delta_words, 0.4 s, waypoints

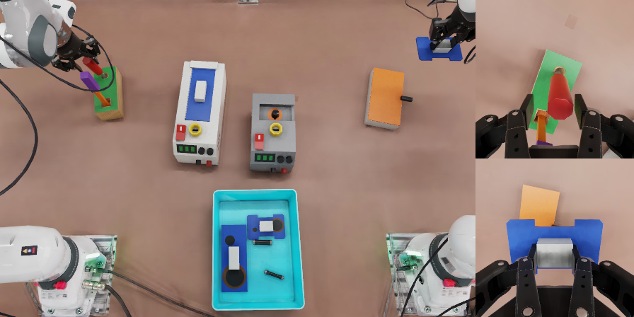R 543 773 582, 1 100 0, 100 -1 -3, 41. L -476 886 609, 3 99 15, 86 -10 50, 51. Camera 1054, -1 95 32, 100 1 0

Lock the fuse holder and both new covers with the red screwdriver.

R right 0 close 40 L right 2 down 8 away 9 tipaway 0 close 4
